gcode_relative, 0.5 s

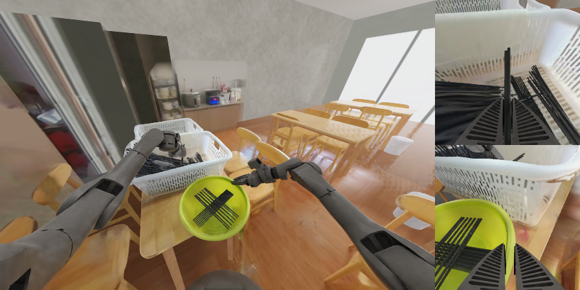R 583 -59 106, 35 72 -60, 85 -52 -13, 16. L 769 291 162, 68 9 -73, 13 -99 -1, 14. Base. Camera 48 26 672, 86 2 -51, 1 -100 -1

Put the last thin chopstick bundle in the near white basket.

T1 G91 G1 X0.0 Y0.0 Z0.0 A0.0 B0.0 C0.0 S11.6
T2 G91 G1 X5.3 Y-36.4 Z-65.2 A-1.6 B7.9 C5.6 S0.0
